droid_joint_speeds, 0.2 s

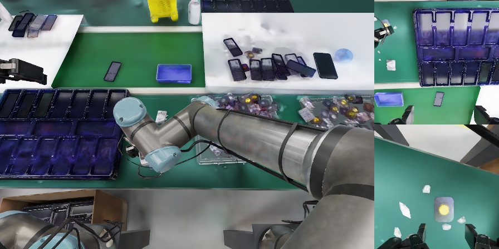R joints 130 -71 113 -131 -90 24, 318 139 56, 0 1 -100, -29 96 1, 60. L joints 72 -126 113 -102 -81 -15, 371 367 416, 45 2 -90, 1 100 2, 87. Camera 79 1 763, 46 0 -89, 0 -100 0

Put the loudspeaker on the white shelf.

[0.00, -0.01, 0.04, -0.02, 0.00, 0.00, 0.31, 0.00, 0.00, 0.00, 0.00, 0.00, 0.00, 0.01]
